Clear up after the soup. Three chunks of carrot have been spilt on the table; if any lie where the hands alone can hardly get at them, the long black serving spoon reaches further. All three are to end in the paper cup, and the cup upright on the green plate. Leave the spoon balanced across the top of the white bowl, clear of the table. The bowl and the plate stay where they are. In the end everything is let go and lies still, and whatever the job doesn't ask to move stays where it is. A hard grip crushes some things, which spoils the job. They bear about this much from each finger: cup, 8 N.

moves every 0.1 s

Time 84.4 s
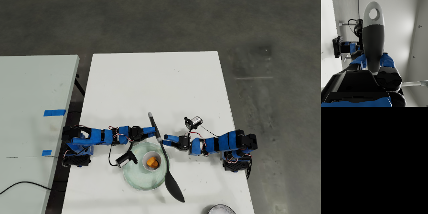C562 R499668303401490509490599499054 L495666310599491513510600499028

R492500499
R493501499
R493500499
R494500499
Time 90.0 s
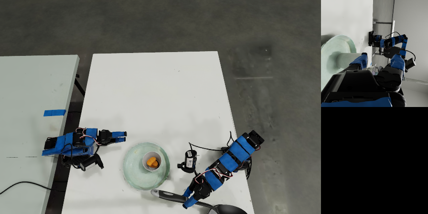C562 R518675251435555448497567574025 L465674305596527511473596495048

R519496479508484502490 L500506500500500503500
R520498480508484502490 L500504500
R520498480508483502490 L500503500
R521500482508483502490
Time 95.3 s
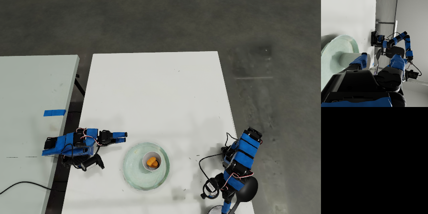C562 R542679252467583455450525583050 L465675305595530511471596495048

R497496508499504500500
R497497509500505500500
R497498506500504500500
R499499503
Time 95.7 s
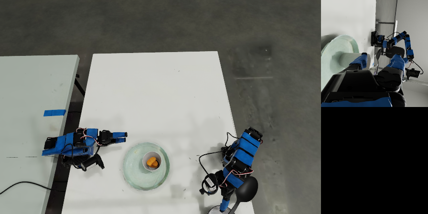C562 R541678254464582456453525585050 L465675305595530511471596495048

R500500502
R499500502
R499500503
R499499502
hold
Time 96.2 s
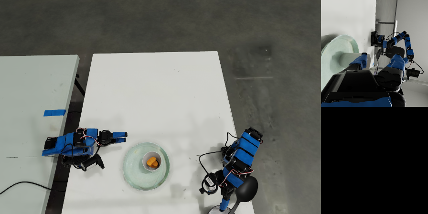C562 R541678255464582456454525585050 L465675305595530511471596495048

hold
hold
hold
hold
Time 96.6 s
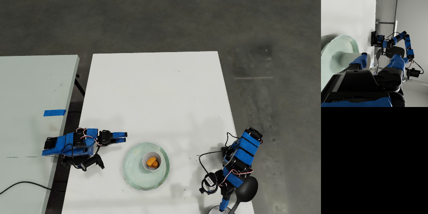C562 R541678255464582456454525585050 L465675305595530511471596495048

hold
hold
hold
hold
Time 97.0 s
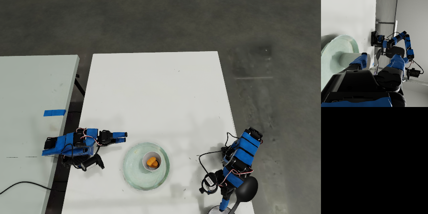C562 R541678255464583457454525585050 L465675305595530511471596495048

hold
hold
hold
hold
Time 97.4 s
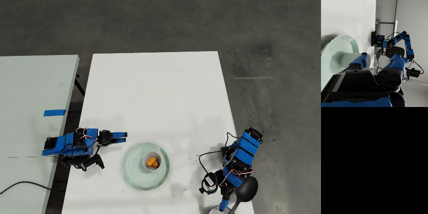C562 R541678255464583457454525585050 L465675305595530511471596495048

done
